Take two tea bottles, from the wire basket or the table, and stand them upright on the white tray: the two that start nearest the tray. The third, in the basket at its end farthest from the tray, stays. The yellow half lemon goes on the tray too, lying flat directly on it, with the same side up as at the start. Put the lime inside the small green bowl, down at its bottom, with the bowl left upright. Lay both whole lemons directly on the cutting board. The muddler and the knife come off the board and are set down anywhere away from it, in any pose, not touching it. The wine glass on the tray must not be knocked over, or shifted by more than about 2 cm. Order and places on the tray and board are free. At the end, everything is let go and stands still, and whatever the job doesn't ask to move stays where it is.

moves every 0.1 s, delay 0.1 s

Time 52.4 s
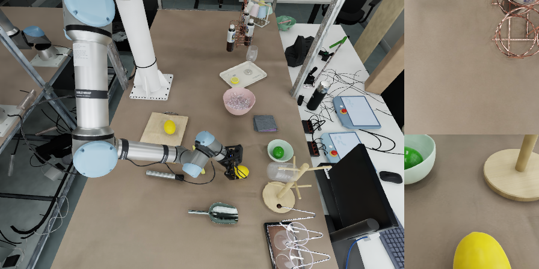C554 R546750367556582489481499402085 L540707732494600504504504400088

R505504500501500499460
R503502500501499499460
R502500501501500499460
R502499501
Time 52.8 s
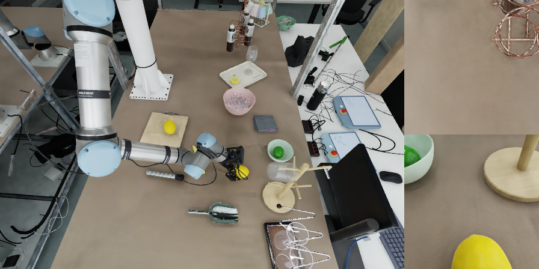C554 R547751367557582489481500402077 L540707732494600504504504400088

R502499501500500500474
R501500500500500500479
R500500500500500500479
R500500499500500500479
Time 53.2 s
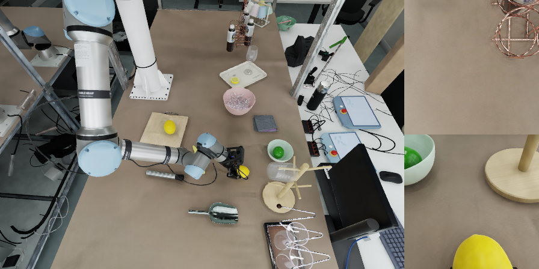C554 R548751367557581489481500402063 L540707732494600504504504400088

hold
R500492499
R500484499
R496464501
R493447502
R477445509500499500490
R462449514
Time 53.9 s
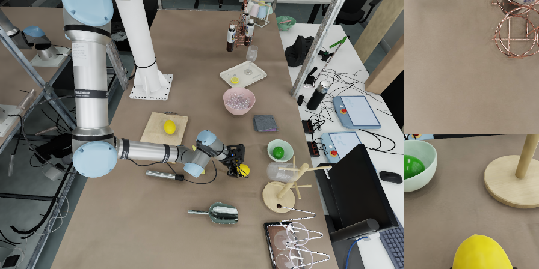C554 R547744367557581489481500402063 L540707732494600504504504400088

R438463524500498500490
R418475531
R403485538500497500490
R394490541
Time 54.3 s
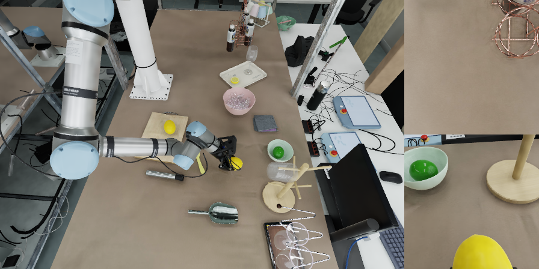C554 R534734372557581490482500402063 L540707732494600504504504400088

R390492543500497500490
R389493544500497500490
R388493544500497500490
R388493544500497500490
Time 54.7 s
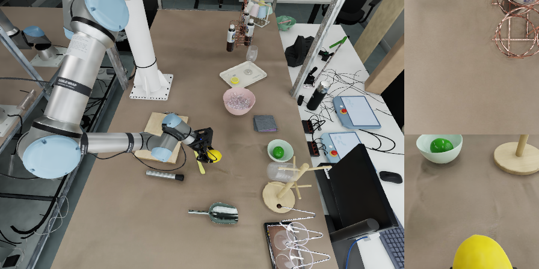C554 R505733384557582491484500401063 L540707732494600504504504400088

R389493543500497500490
R391492543500497500490
R397492541500497500490
R402492540501496499490
